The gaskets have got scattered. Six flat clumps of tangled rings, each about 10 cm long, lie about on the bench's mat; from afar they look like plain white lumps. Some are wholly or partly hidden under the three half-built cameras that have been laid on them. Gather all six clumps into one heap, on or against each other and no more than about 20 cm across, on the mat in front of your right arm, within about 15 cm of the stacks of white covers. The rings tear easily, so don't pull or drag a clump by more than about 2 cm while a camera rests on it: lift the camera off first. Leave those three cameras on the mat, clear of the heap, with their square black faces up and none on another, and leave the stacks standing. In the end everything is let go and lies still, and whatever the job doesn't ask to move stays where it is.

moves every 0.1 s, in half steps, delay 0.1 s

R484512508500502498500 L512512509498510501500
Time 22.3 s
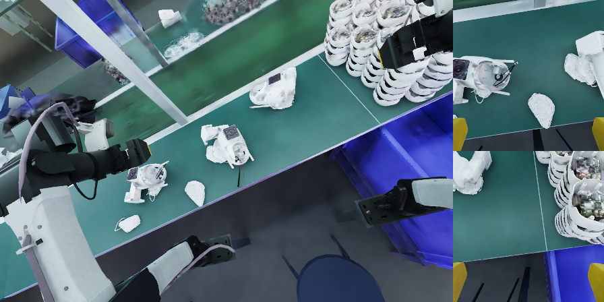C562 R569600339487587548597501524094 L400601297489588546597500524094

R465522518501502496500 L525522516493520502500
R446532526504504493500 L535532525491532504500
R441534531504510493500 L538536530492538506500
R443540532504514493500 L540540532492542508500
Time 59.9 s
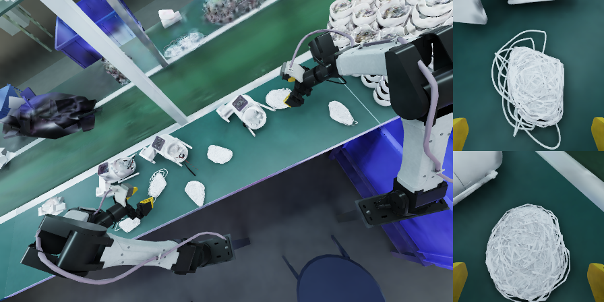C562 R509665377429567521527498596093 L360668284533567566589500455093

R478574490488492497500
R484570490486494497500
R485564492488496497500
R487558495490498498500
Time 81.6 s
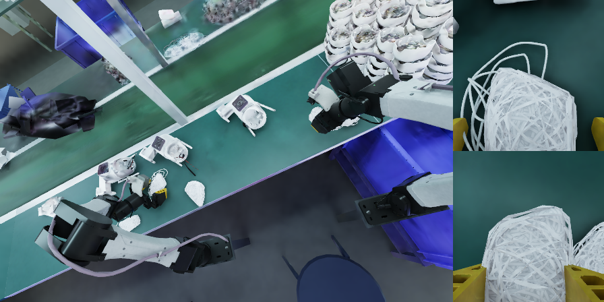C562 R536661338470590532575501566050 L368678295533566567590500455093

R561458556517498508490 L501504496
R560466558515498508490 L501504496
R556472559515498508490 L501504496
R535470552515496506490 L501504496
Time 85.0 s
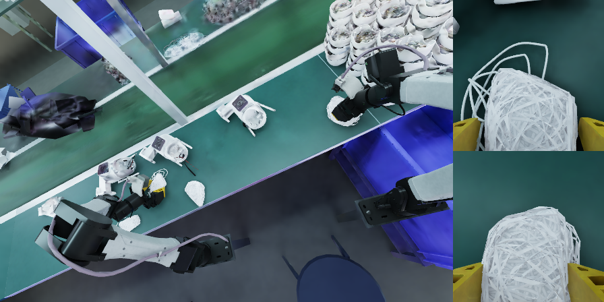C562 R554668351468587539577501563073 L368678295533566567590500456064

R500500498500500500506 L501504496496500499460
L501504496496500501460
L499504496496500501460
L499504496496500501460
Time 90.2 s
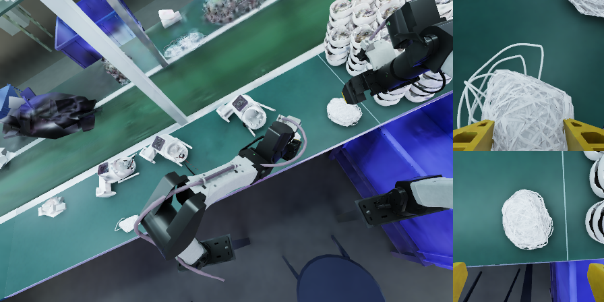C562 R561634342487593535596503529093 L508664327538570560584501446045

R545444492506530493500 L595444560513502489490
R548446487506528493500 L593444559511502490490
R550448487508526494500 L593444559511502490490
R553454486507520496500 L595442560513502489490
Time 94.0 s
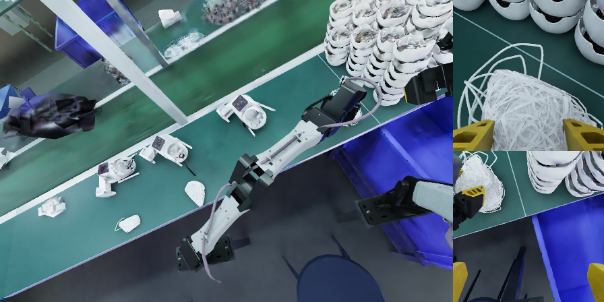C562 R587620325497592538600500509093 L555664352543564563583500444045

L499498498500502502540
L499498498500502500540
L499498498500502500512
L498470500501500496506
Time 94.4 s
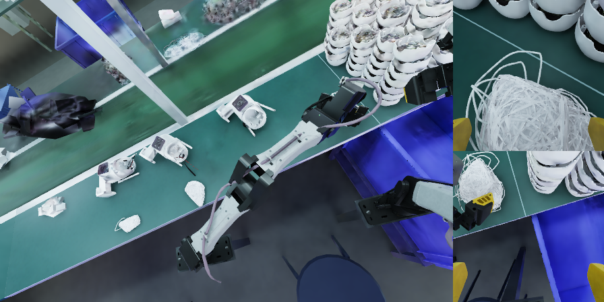C562 R587620325497592538600500509093 L555666352543565563582501443090

L500434502506500491500
L476426490500492492500
L452428478494484492500
L435440470489476493500
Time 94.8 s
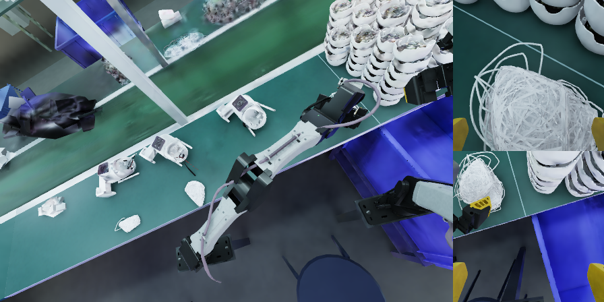C562 R587620325497592538600500509093 L552664350542567562582501443093

L427456470487470493500
L420474473487464493500
L416486474487462495500
L415488475489460495500
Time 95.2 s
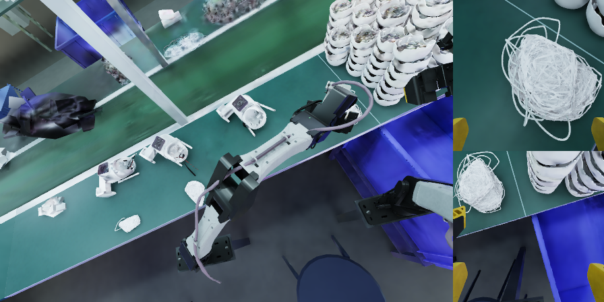C562 R587620325497592538600500509093 L541660342535572559588497452093

L415484475491460496500
L414484473491460496500
L412484473490460498500
L410488474492458498500
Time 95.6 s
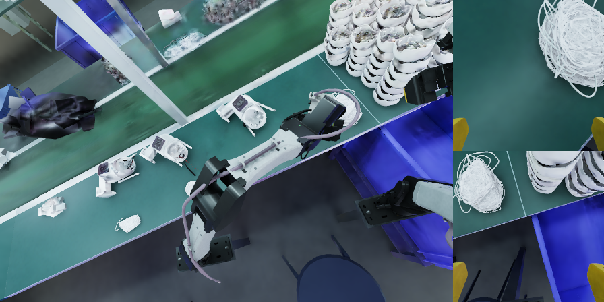C562 R587620325497592538600500509093 L529660335526577558594494465093

L409490476494456499500
L405494475494456499500
L405494477496456499500
L405494477496456501500
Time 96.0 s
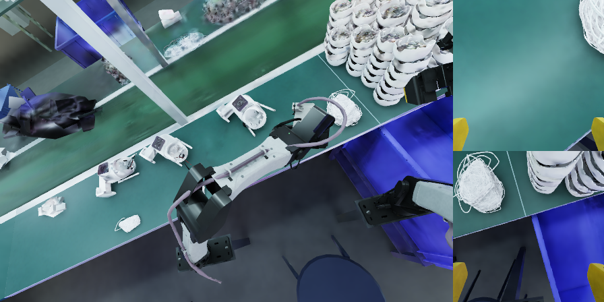C562 R587620325497592538600500509093 L517661327516581556598494481093

L402494478498454501500
L402494480500454502500
L400494478500454502500
L400494478501454502500
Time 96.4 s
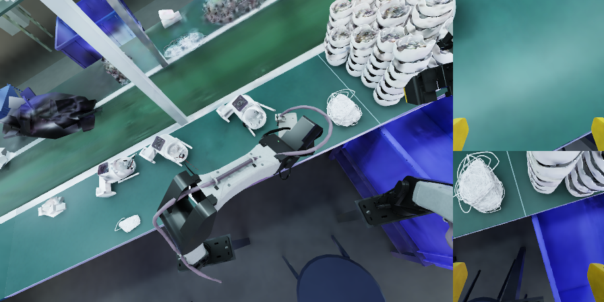C562 R587620325497592538600500509093 L504662320505584553600496497093

L402496478503454503500
L402496478505454503500
L401498476505454505500
L401498476505454505500
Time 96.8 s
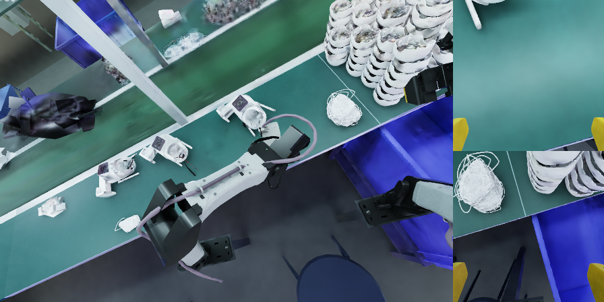C562 R587620325497592538600500509093 L491663314494586551599499515093

L401498476507454506500
L403498475509454506500
L401498474511454507500
L403498475513456507500
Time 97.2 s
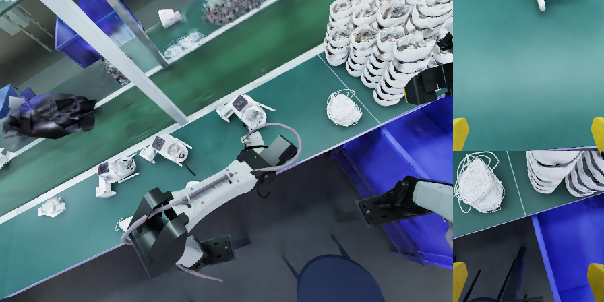C562 R587620325497592538600499509093 L478664307482586548595502532093

L401498474513456507500
L402498472512456509500
L402498472514456510500
L402500472516456510500
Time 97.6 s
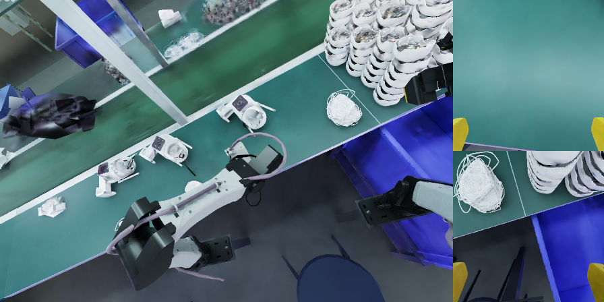C562 R587620325497592538600499509093 L465665301471585545588504548093

L402498470516458510500
L402498470516458512500
L404498471518460512500
L405498469520460513500
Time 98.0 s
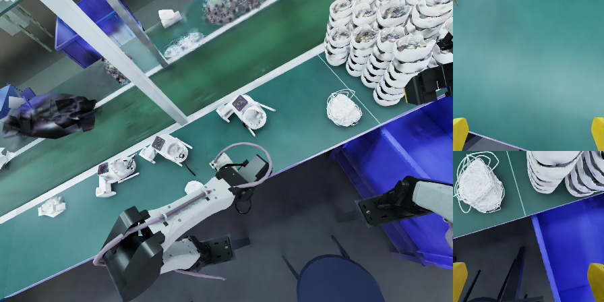C562 R587620325497592538600499509093 L452667294461582542578506562093

L403498468519460515500
L405496469521460515500
L409496470521464515500
L430494481518472512500
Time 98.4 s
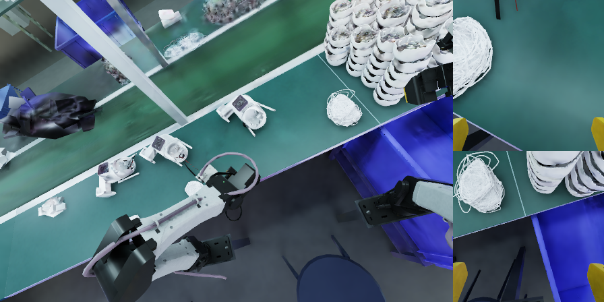C562 R587620325497592538600499509093 L439668288450578538566506575093

L440492485516476512500
L444494486516478512500
L445494482514480512500
L450494486514482512500
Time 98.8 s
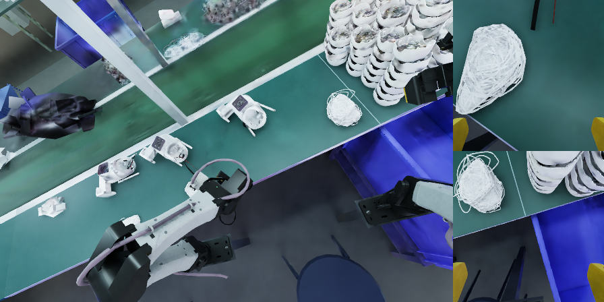C562 R587620325497592538600499509093 L432669284444575536558504581093

L463492493512486511500
L464492495510486511500
L466492496510488511500
L465494493510488511500
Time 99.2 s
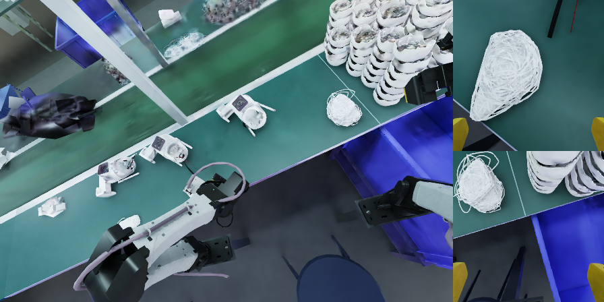C562 R587620325497592538600499509093 L428669282441573536554503584093

L465494493510488511500
L466492494510488509500
L468492496510488509500
L473492500510490509500
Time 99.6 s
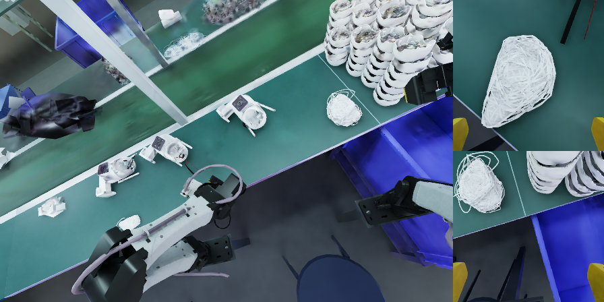C562 R587620325497592538600499509093 L425669281439571535552503586093

L477492501508492508500
L481492502506494508500
L483492502506494508500
L483492502506494508500
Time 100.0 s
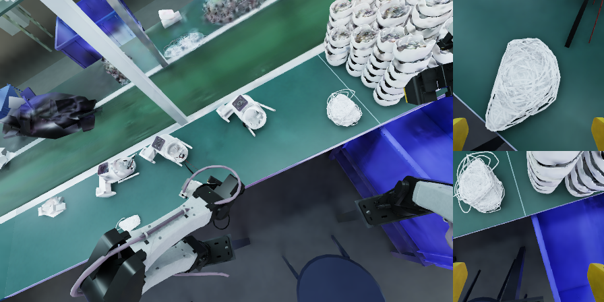C562 R587620325497592538600499509093 L424669280438571534551502586093

L483492502506494508500
L485494501504494507500
L492496500503496505500
L496500501
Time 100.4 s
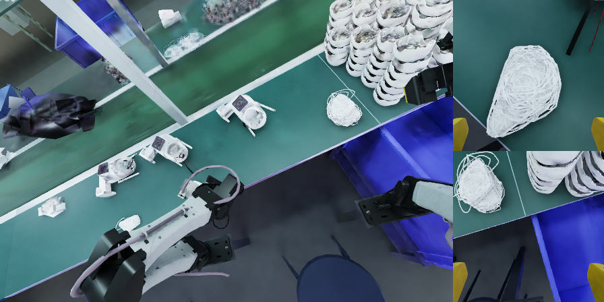C562 R587620325497592538600499509093 L422668281436569535549501587093

hold
hold
hold
hold
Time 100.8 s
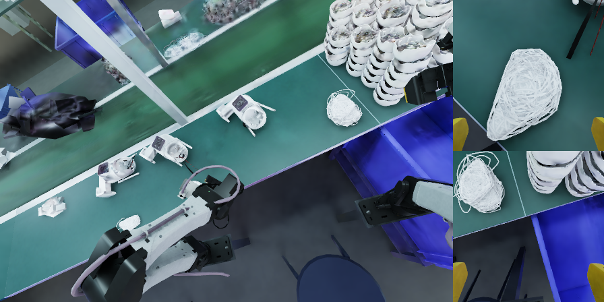C562 R587620325497592538600499509093 L422668281435568535548500588093

hold
hold
L484514508
L471526518
L471522509495504503500
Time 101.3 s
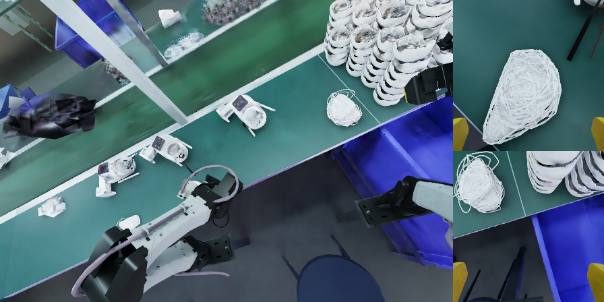C562 R587620325497592538600499509093 L421669282436568535546497589093

L472520506490510508500
L475520508490510508500
L476518506490508508500
L479516503488508507500
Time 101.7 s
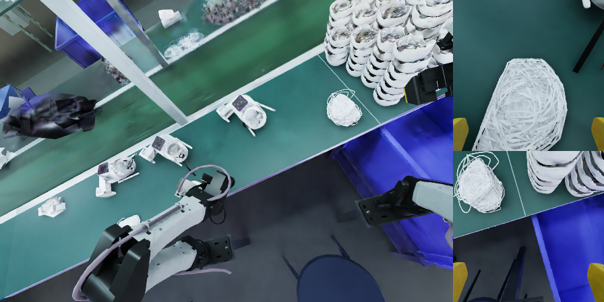C562 R587620325497592538600499509093 L416673284436568535545496589093

L483514504490508506500
L486512505493508504500
L489510503493508504500
L491512502491508504500
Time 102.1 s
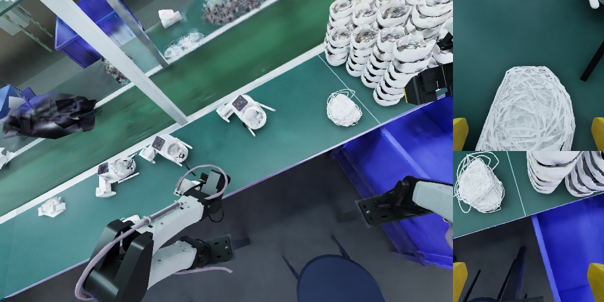C562 R587620325497592538600499509093 L413676286435567535546498589093

L494514501493506502500
L496516501493506502500
L498512500494506501500
L500508498494506501500
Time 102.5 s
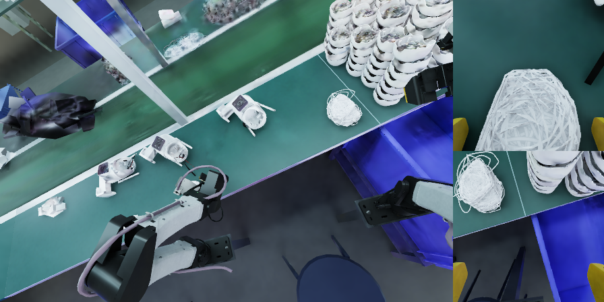C562 R587620325497592538600499509093 L412678286435567535546499589093

L502504499496504501500
L502502500
L504502501
L504502501
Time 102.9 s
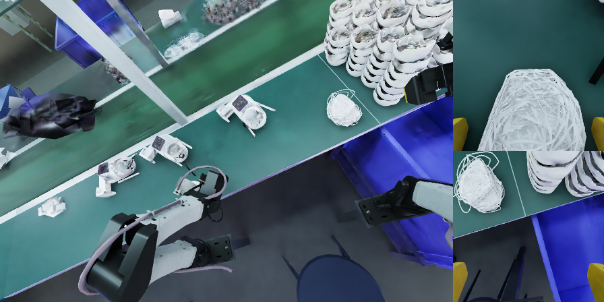C562 R587620325497592538600499509093 L412678286434567535547500588093

L504502501
hold
hold
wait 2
L502508500499502498460
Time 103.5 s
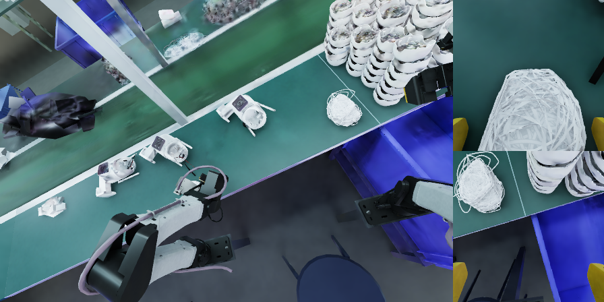C562 R587620325497592538600499509093 L411678286434567535547501588093

L502514500499502498460
L501512496496502499460
L502512492497500497460
L502512490495500495460
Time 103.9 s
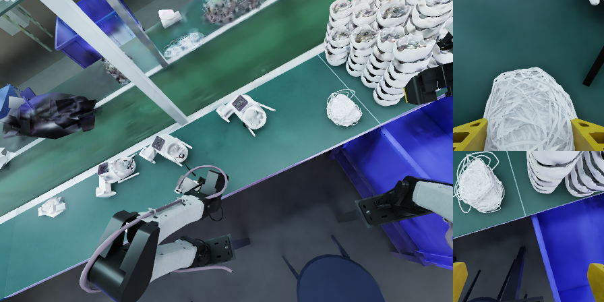C562 R587620325497592538600499509093 L412678287434566536549500587053

L502510490495500495460
L502510490495500495460
L502508490495500495460
L504486491495500495490
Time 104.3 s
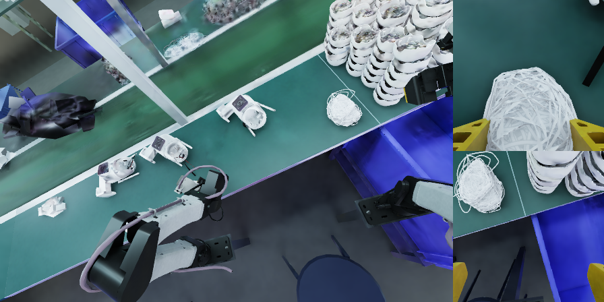C562 R587620325497592538600499509093 L412678287434566536549500587052

L504464491497502495490
L526448510501510494490
L548436538510518494490
L569438556514524495490
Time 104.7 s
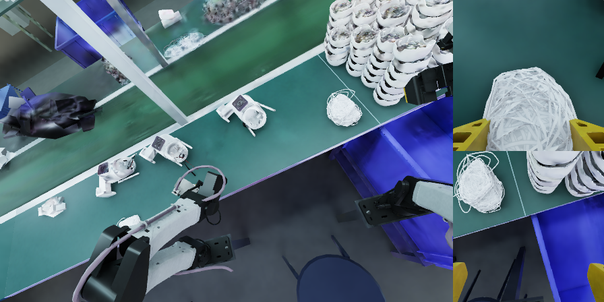C562 R587620325497592538600499509093 L412675284435569533551506586051

L579446558513526497490
L581456555513526497490
L582462553511524498490
L580466550509524498490
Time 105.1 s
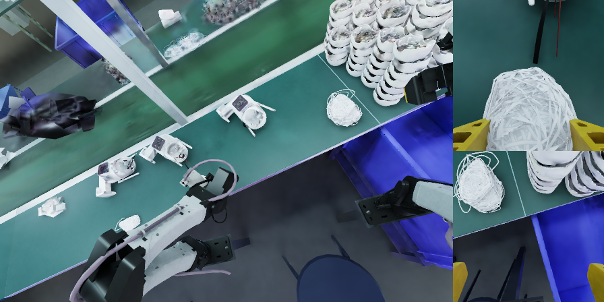C562 R587620325497592538600499509093 L424669290443569545565504576051

L580468550509524498490
L582470551509526498490
L584472551506526499490
L586474552508528500490
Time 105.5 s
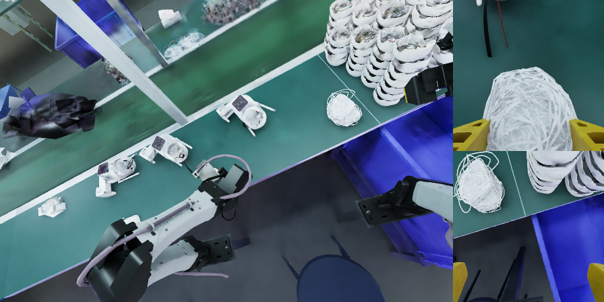C562 R587620325497592538600499509093 L437667296450568553575504566051

L588474552509528498490
L589474550506528499490
L589472550506528499490
L591472551507528498490
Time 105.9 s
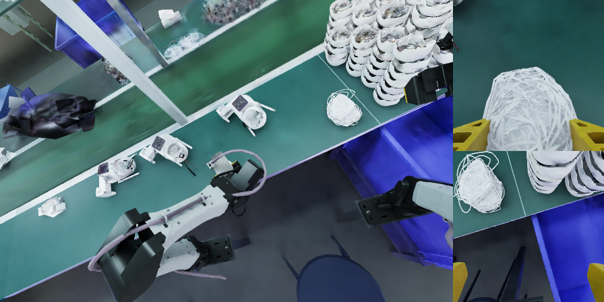C562 R587620325497592538600499509093 L449666302459568561585503553051

L591472549507528498490
L592474547504530499490
L592474547504530499490
L592474547504530499490
